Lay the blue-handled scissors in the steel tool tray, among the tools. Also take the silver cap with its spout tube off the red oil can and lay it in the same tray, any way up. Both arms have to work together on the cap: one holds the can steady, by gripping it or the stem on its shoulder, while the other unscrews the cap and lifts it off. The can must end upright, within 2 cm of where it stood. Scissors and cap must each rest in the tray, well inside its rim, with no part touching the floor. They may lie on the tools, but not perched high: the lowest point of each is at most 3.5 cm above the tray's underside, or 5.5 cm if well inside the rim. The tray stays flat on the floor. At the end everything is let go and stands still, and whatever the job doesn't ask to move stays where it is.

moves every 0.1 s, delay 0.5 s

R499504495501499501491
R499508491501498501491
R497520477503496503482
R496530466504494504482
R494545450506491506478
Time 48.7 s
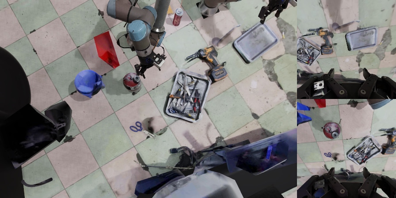C585 R506760306523588458590498544087 L670759381519588456592500540087

R493556437507489507481
R492565427509487508477
R491571421509485509482
R491574418510485510483
R490574416510484510488
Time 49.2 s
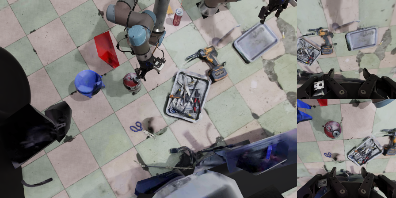C585 R505766298522590462588499548071 L670759381519588456592500540087

R490575415510484510493
R490576415510484510500
R490576415510484510500
R490576414510484510500
R490576414510485510500
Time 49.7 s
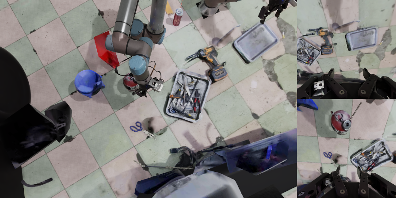C585 R502787275518595474579502561050 L670759381519588456592500540087

R490576414510485510500
R490577415510485510500
R491577417509485509500
R492578425509486508500
R493579434508487507500
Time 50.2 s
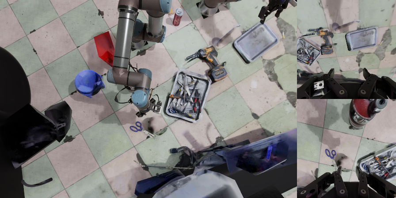C585 R499809250511598487568502573047 L670759381519588456592500540087

R494574449506490506500
R496569463505493505500
R497556476503495503500
R498544486501497502500
R499529493
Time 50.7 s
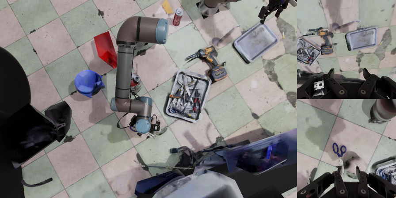C585 R497829228504600496558501582047 L670759381519588456592500540087

R500518496
R500510499
R500506500
R500503500
R500502500
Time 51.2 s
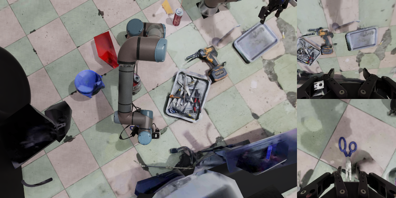C585 R496847219500600500553500585047 L670759381519588456592500540087

hold
hold
hold
hold
hold
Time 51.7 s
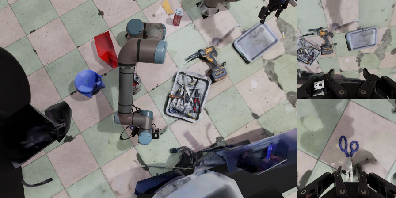C585 R495849218500600500552500585047 L670759381519588456592500540087

R501503501
R501507501
R502514502500499500500
R502520502
R502525502
R502528502500498500500
R501525502
R501522501
R500516501
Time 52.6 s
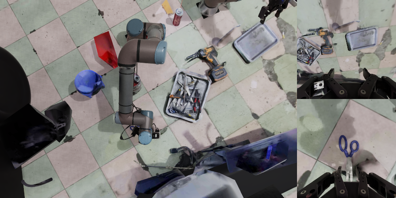C585 R496851219500600500552500585047 L670759381519588456592500540087

R500511501
R500507500500500500460
R500503500500500500460
R500502500500500500460
hold
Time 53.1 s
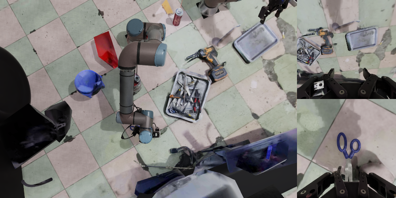C585 R496859219500600500550500586047 L670759381519588456592500540087

R500500500500500500462
R500500500500500500477
R500500500500500500479
R500500500500500500479
R500500500500500500479
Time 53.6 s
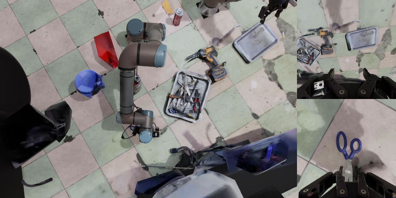C585 R496860219500600500550500586022 L670759381519588456592500540087

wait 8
R500498500
R500496500
R500486500
R500477500
R500461499
R500447498
R500442499
R500440499
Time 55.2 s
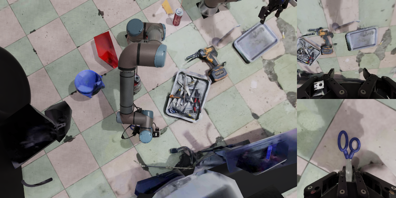C585 R496860220500600500550500586021 L670759381519588456592500540087

R500449499
R500458499
R500471499
R500480499
R500488499
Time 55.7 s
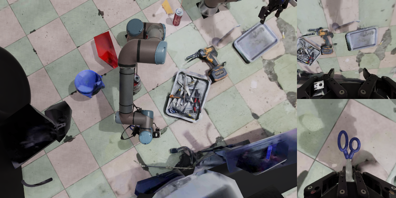C585 R496848220500600500550500586021 L670759381519588456592500540087

R500492499
R500494499
R500495499
R499495499
R499497499
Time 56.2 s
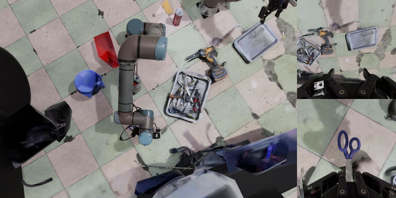C585 R496839220500600500550500586021 L670759381519588456592500540087

R500498499
hold
hold
hold
hold
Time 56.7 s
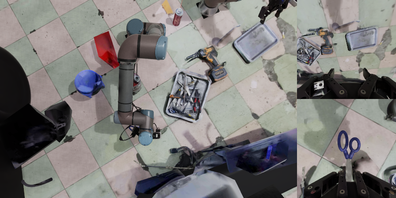C585 R496838219500600500550500586021 L670759381519588456592500540087

hold
R504500505500503500490
R509499508500505500490
R523496519500511499490
R535493529499517499490
R551489543499525499490
R564486554498531499490
R573485563497537499490
R579485569497540499490
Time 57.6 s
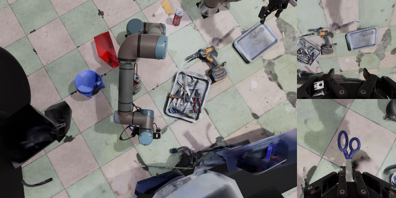C585 R498837221500600500554500584021 L670759381519588456592500540087

R582486573496542499490
R583487575496543499490
R583490575496544499490
R584492576495545499490
R584495575495545499490
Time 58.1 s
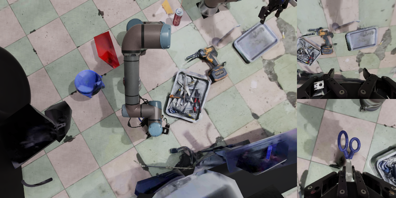C585 R515834235500600498575501566021 L670759381519588456592500540087

R585498575494546499490
R584502572494544499490
R583505570493543498490
R573513561494538498490
R564520553494533498490
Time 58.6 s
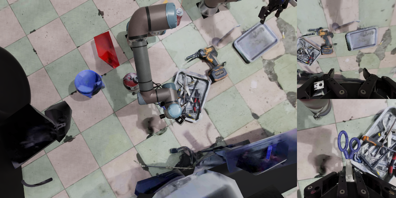C585 R542830259499600493598503521021 L670759381519588456592500540087

R547530539496524499490
R534539528497517499490
R520544518499510500490
R511545510499506500490
R505538506500503500490
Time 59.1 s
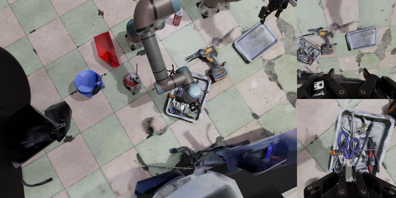C585 R565832278496599487598501479021 L670759381519588456592500540087

R502532503
R501523502
R500516502
R500511502500500500514
R500507502500500500514
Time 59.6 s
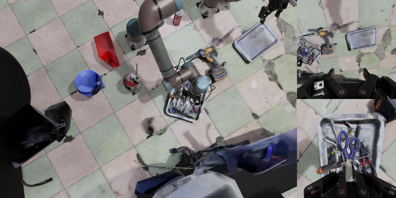C585 R572842283495599486595500468021 L670759381519588456592500540087

R500505501500500500514
R500503501500500500514
R500503501500500500514
R500502501
R500502501
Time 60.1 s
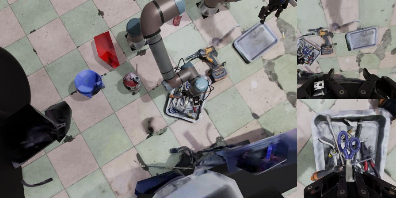C585 R572848284496599486595500468021 L670759381519588456592500540087

hold
hold
hold
hold
hold
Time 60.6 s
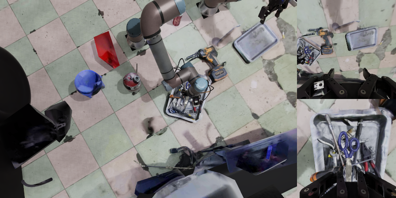C585 R572848284496599486595500468034 L670759381519588456592500540087

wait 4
R500493500
R500487499
R500471497500500498500 L499500499
R501456494499501495500 L497501499
R499442487498502486500 L487503495502499501495
R497432479496504478500 L477505490504498503495
R493425467492504465500 L458510483507497505492
R489420456487504456500 L443512475509496507490
R482414449481502450500 L426516468511495508491
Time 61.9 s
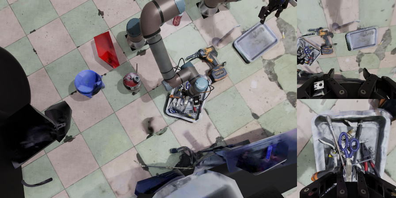C585 R572845284496599486595499468034 L669759381519588456592500540087

R475408444475500448500 L414519464513495509494
R466402446470498451500 L406521461514494510492
R458399449466496455500 L401522460515494511495
R450398456463494461500 L399522459516493511493
R443398463461493466500 L397522459516493511494
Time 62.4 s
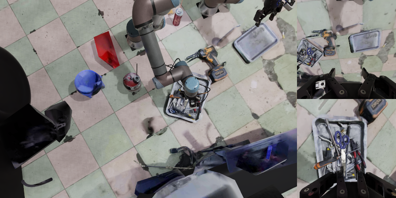C585 R571825275526594479588468465034 L659761376516591461591502542081

R436400473458491472500 L397522458516493511492
R430402481457490476500 L397523458516493511494
R424407493454489481500 L396523458516493512492
R420411503452487485500 L396523458516493512494
R416422517450485491500 L396523458516493512495
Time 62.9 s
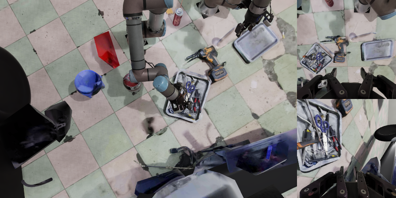C585 R558793258569556454559420489034 L627768363506597478587505549073

R413431529448483496500 L397523458516493512500
R416448541450481501500 L397523458516493511500
R433467539460484504500 L421518468512495509500
R433480548460482509500 L421518468512495509500
R433502557461479515500 L420518467512495509500
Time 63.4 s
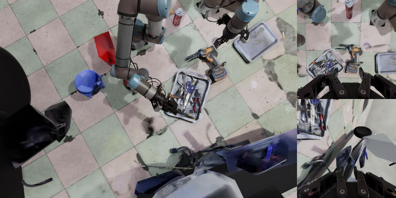C585 R538767254582519445540414530034 L600774351496600493583507555066

R429516566460476520500 L412519464513494510500
R427535571462474526500 L405520460514494511500
R426549573464473529500 L400521459515494511500
R425562570470473532500 L398522458515494511500
R424570566474474534500 L397523457516494511500
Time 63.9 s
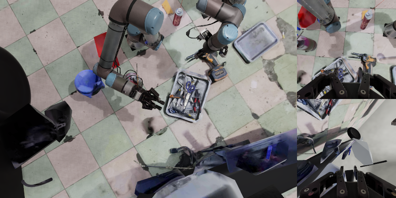C585 R514753267592497460531443576034 L571781339485599507578507562064

R422575561479475535500 L397523457516494511500
R420578556483477535500 L397523457516494511500
R417578550486478535500 L397522456516494511500
R414577546489479535500 L398522456516494511500
R415574542492481534500 L400523459516494511500
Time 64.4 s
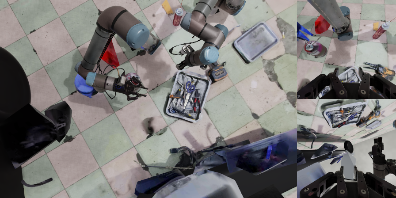C585 R495764286598512483519479596034 L545786327474595519574507567064

R416571538494483533500 L402525461515494510500
R428563532497486529500 L414526469513495509500
R439555526498489525500 L424526476511496507500
R458543519499492518500 L443523485508497505500
R474532513499495512500 L458520492506498503500
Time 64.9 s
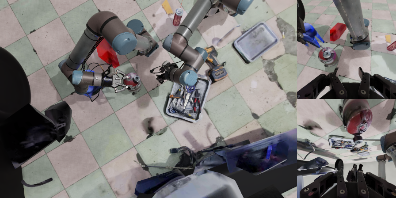C585 R471787301590545501499499600034 L514792314462587532569504572064

R486521508500497507500 L474514497504499502500
R493513504500499504500 L485510499
R496507502 L492506500
R498504501 L496503500
R499502501 L498502500
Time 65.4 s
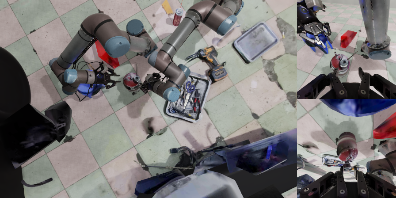C585 R453804310574566510487500599034 L491799306454579540566501575064

R499502501
hold
hold
hold
hold
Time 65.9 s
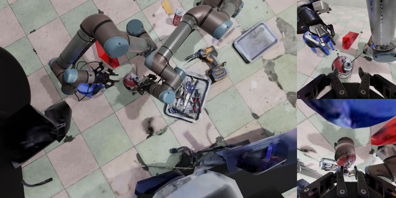C585 R451807311572569510486500599034 L488802305453578541566500576064

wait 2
R502502500 L499502501
R503504500 L498505502
R507510501 L495511504
R511515502 L492516507
R516521502 L488521509499499500500
R520525503 L486525511
R521524503 L485526512
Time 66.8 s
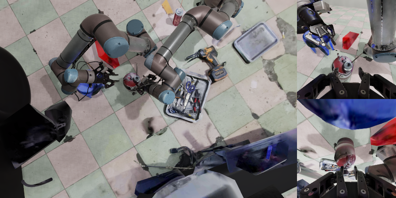C585 R451807311572569510486500599034 L487803305453578542565499576064

R521523502 L486524512
R518518502 L488519510
R515514501 L490515509
R511510501 L493509506
R508507500 L495506504
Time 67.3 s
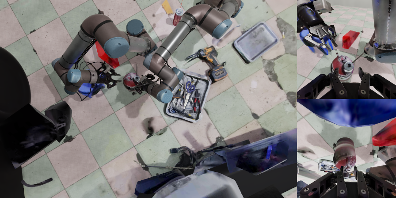C585 R455813312572569510486500599034 L484809308453578541565499576064

R505504500500500500465 L497502503500500500460
R503502500500500500465 L498500501500500500460
R502501500500500500465 L499499501500500500460
hold
R501500500500500500475 L500499500500500500460
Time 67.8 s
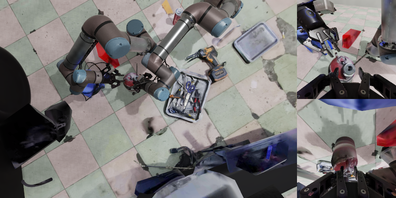C585 R460818312572569510486500599034 L481815310453578541565500576064

R500500500500500500490 L500499500500500501460
R500500500500500500490 L500499500500500501460
R500500500500500500490 L500499500500500501460
hold
hold
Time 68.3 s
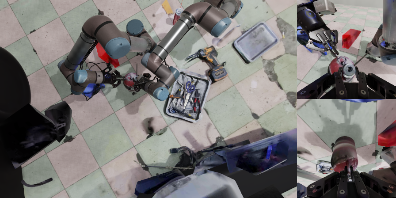C585 R460818312572569510486500599010 L481815311453578541565499576043

hold
hold
hold
hold
hold
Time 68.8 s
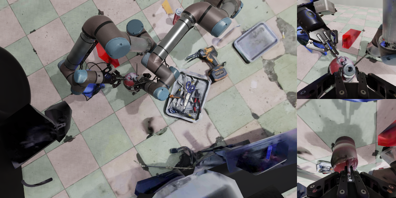C585 R460818312572569510486499599010 L481815311452578541565500576043

hold
L500499500500498500490
L500499500500496500490
L500498500500492500490
L499498499500487499490
L499498499500481499490
L499499499500476499490
L499499499500471500490
L499499499500467500490
L499500499500464500490
L499500499500462500490
